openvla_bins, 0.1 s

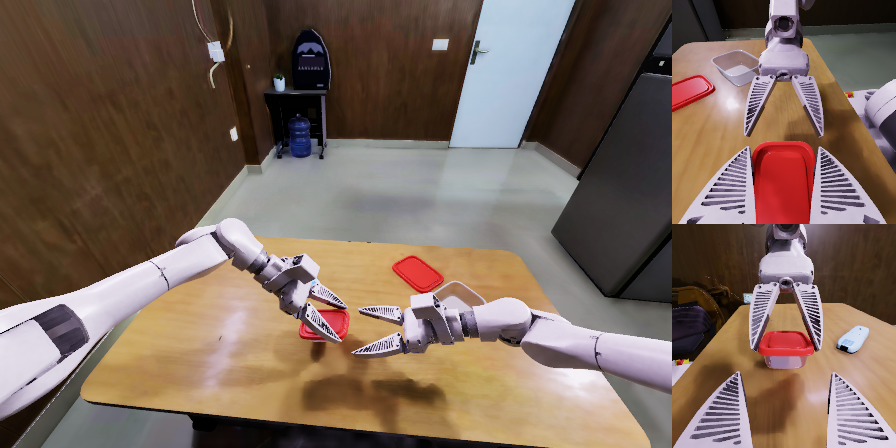R 62 272 688, -91 21 36, 19 -57 80, 110. L 6 246 682, 72 64 29, -19 57 -80, 85. Base. Camera 680, -1 -81 -58

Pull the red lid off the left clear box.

121 130 131 127 129 127 234 128 128 128 128 128 128 95 128 128 128
